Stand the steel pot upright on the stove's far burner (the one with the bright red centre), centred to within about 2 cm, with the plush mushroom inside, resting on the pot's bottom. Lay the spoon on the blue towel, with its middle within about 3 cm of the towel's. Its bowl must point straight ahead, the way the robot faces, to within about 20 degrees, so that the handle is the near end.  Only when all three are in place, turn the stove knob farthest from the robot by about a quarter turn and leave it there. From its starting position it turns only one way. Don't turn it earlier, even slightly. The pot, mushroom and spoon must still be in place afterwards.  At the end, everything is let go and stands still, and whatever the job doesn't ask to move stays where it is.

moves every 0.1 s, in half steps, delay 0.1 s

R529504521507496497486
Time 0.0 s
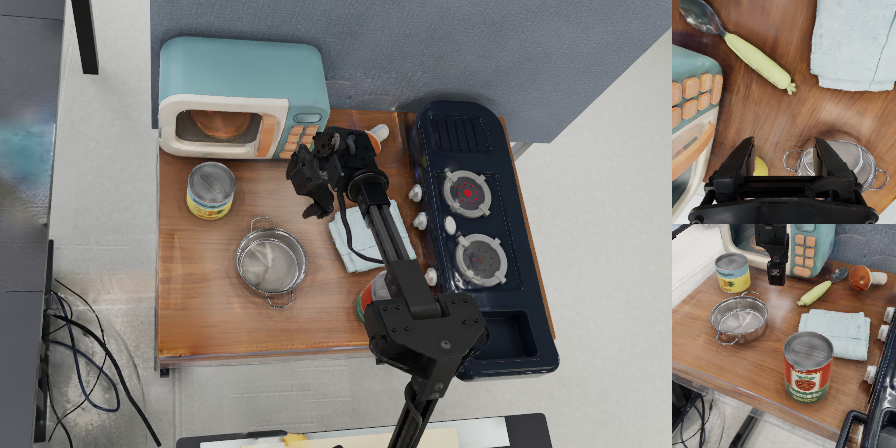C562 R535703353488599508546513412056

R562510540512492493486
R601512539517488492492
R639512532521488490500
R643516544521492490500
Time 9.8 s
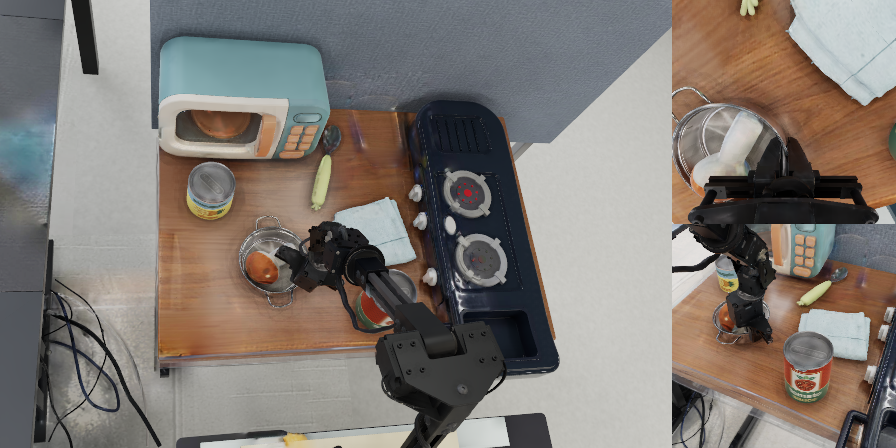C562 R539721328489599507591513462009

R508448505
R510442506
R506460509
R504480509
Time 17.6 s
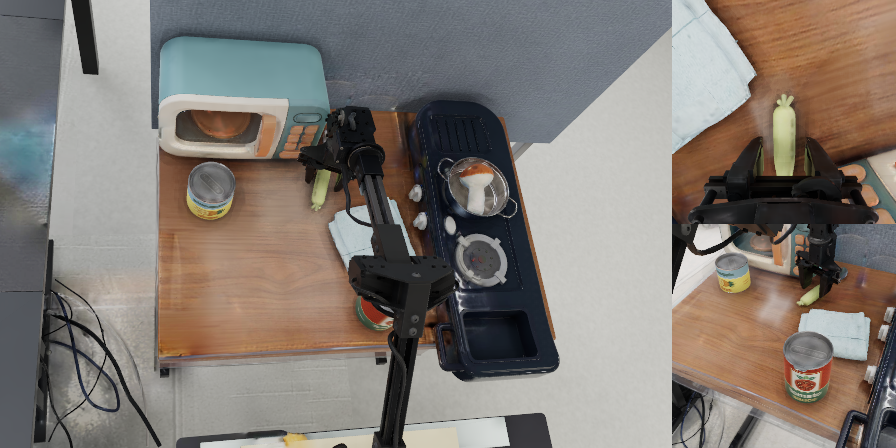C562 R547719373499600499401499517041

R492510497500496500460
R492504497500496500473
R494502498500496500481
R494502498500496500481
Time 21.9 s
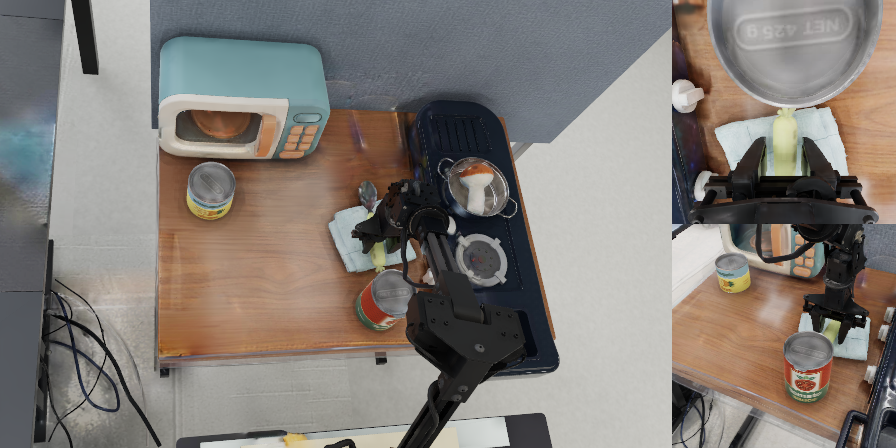C562 R567717347500600499401500488035

hold
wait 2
R505464508501500498500
R509430515502498497500
R513440539510464495464
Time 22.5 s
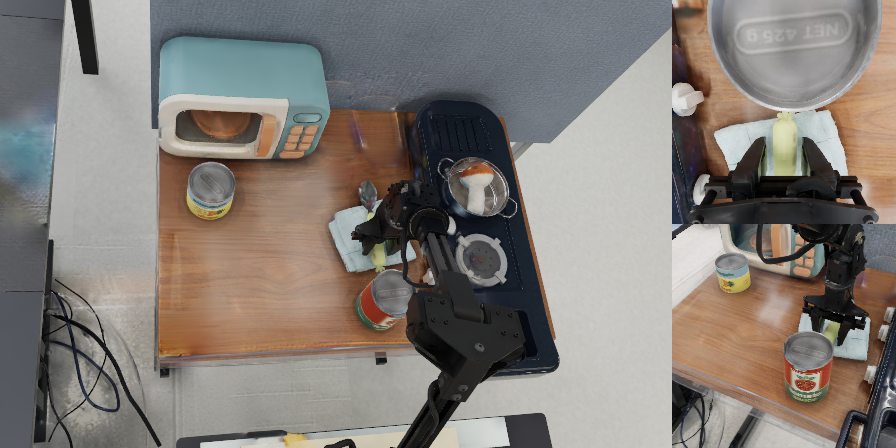C562 R567716347499600497401499488035

R516454560521432492464
R519478560520420487479
R521484561522416483500
R521492561520416480500
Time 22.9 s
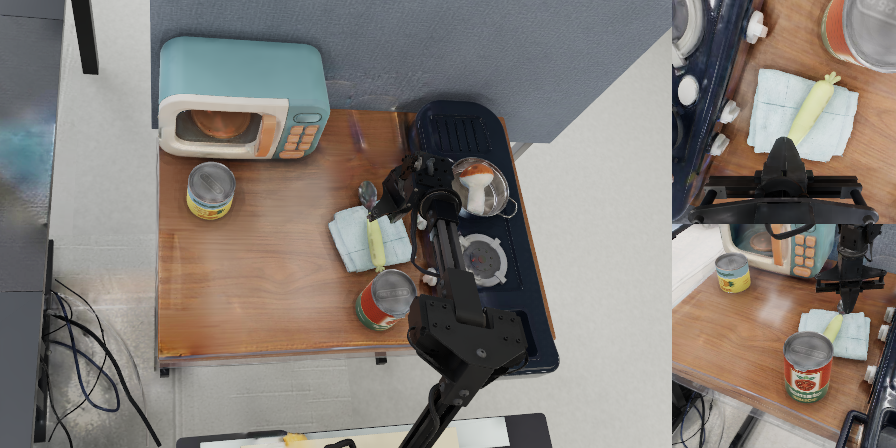C562 R569707356503599511419509441000

R520492558518418479500
R519492560519420474500
R521494561518422471500
R522500559515428469500
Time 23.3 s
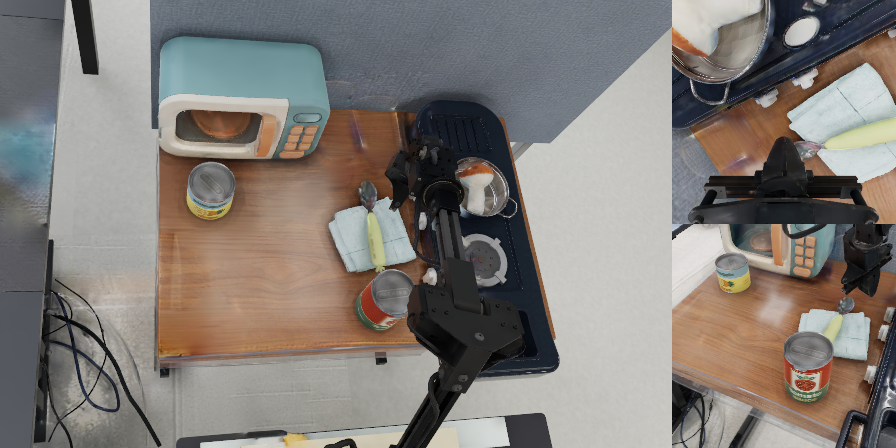C562 R571706366507596528473529408000

R522504555514438471500
R518518528507468485500
R513528506500496500500
R514526500
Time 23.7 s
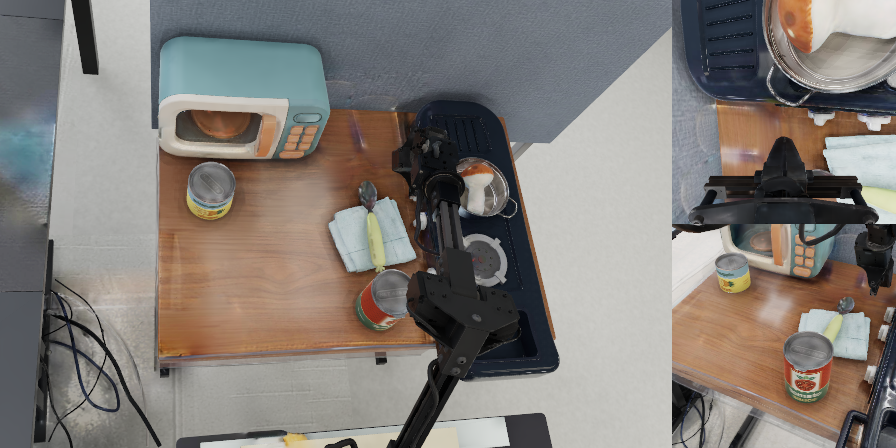C562 R575708373510592539512538408000

R513524501
R511518502
R509514501
R506506502
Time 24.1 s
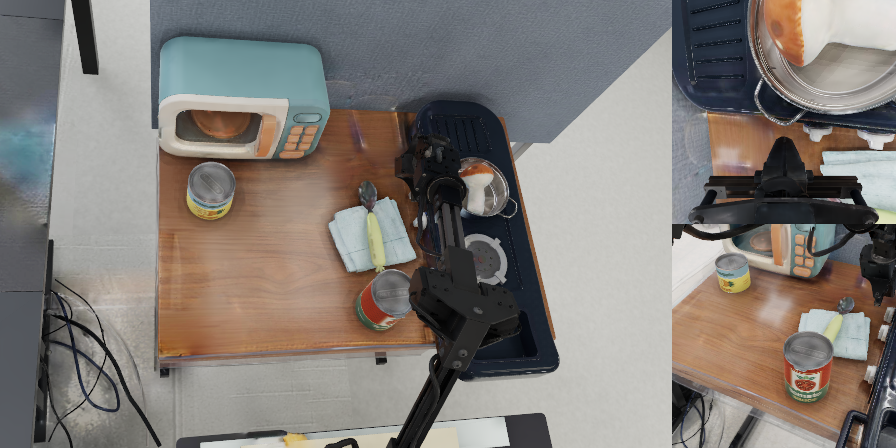C562 R577713374510592538511537408000

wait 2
R498498503
hold
R506500494494500498500
R511502486488500497500
R509506482488500497500
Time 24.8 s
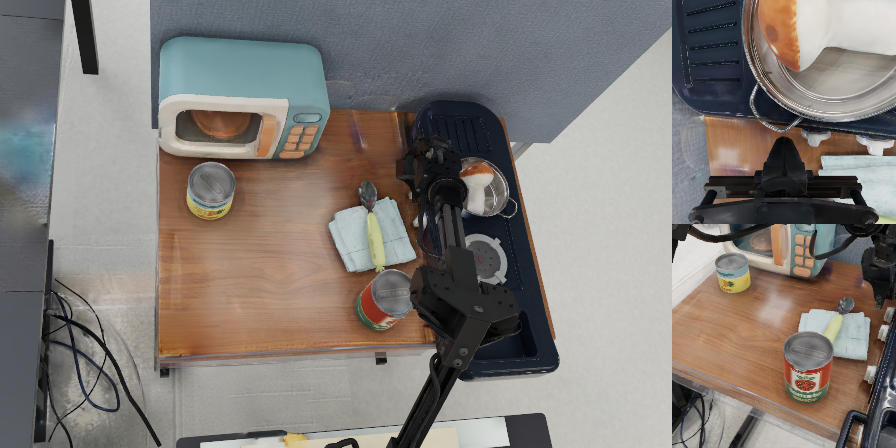C562 R578714373510592537511536407000

R506504483488500497500
R506504480487502499500
R503504481485502498500
R502504478485500498500
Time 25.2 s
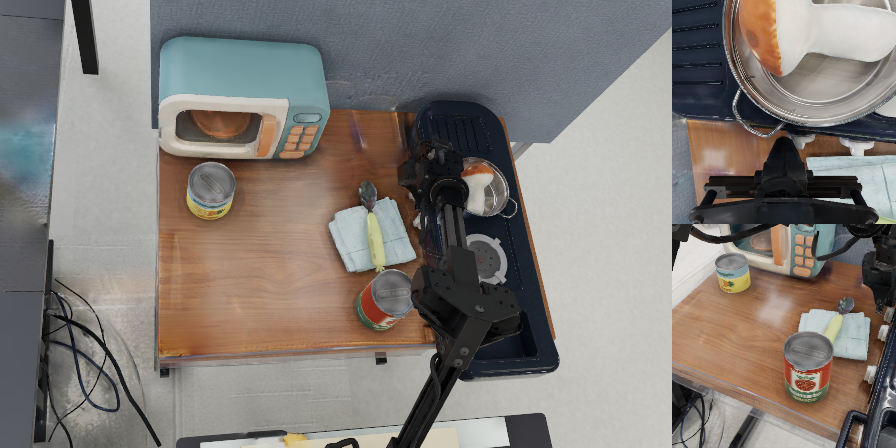C562 R579715370511595530512529405000

R502504478485500498500
R503506476484502499500
R502504478485502498500
R503504481488502497500
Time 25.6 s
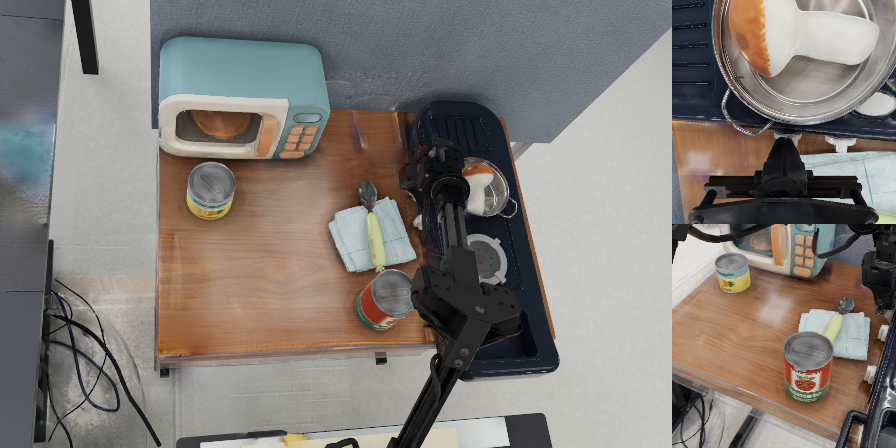C562 R580715368512597523513521403000

R502506482489502498500
R500504488493502500500
R500504493
R502504494
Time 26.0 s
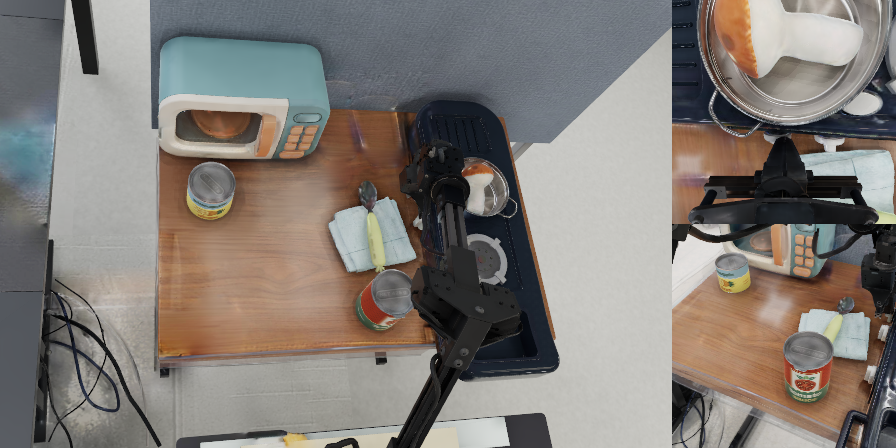C562 R580715366513597519513517402000

R500502493
R502502494
R500504493
R499502497
hold
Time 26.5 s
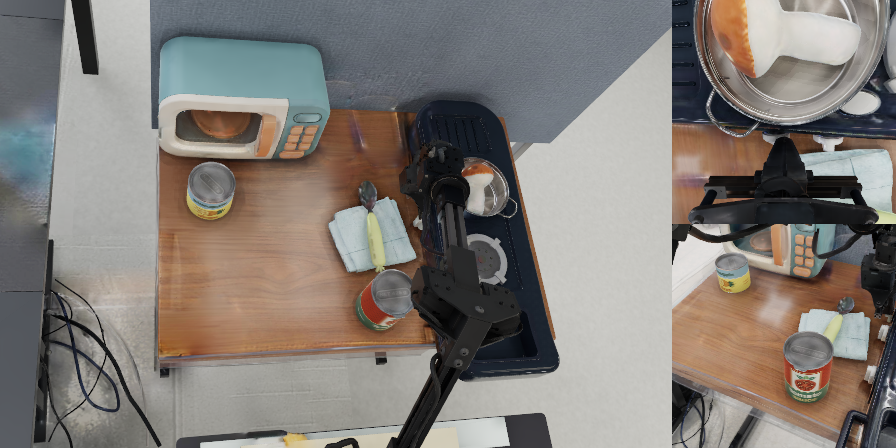C562 R580715366513598518512516402000

R499504497
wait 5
R489482502
R476466504503498499500
R486446510496496507536
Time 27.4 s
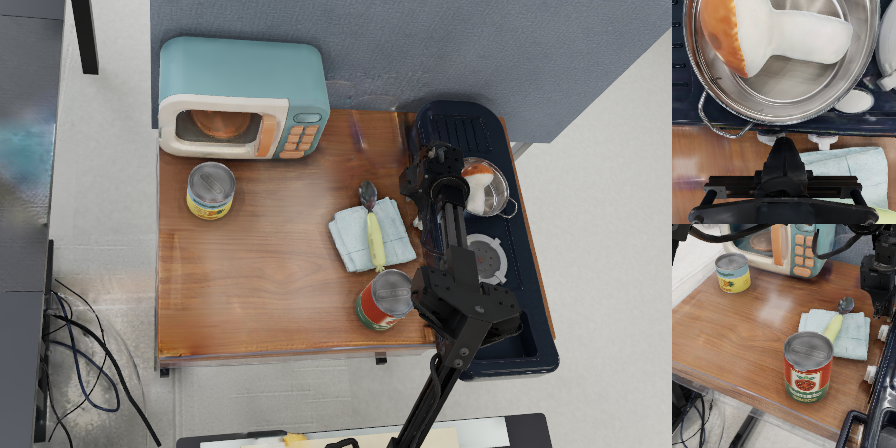C562 R580715364513598515511514402000

R499434516487496513536
R508426521488498516526
R511432519485498516506
R513462513491498511500
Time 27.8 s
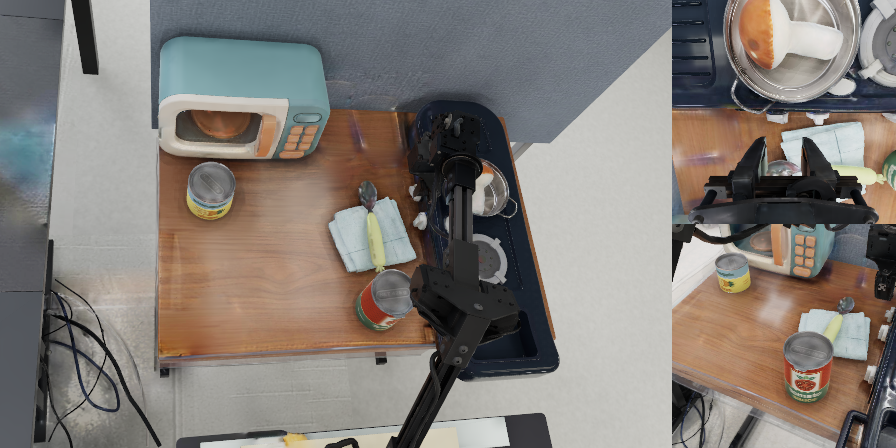C562 R578702366505600503512502401035

R508490510
R502498504
R497494505
R498494503
